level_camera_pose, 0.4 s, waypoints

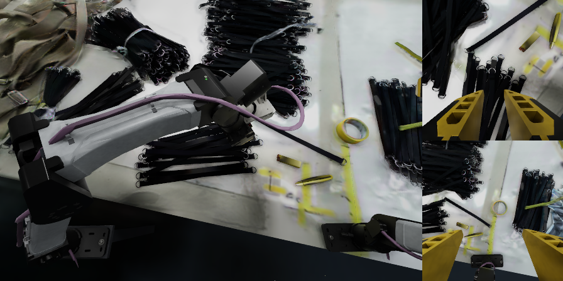R 463 275 231, 0 90 43, 100 0 0, 94. L 88 453 232, 39 90 19, 43 0 -90, 32. Camera 578, 1 91 40, 100 -1 0
R616569308500590543600500500094 L522613308539590519543500410032

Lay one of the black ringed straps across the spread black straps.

L522612308540590519543500410032
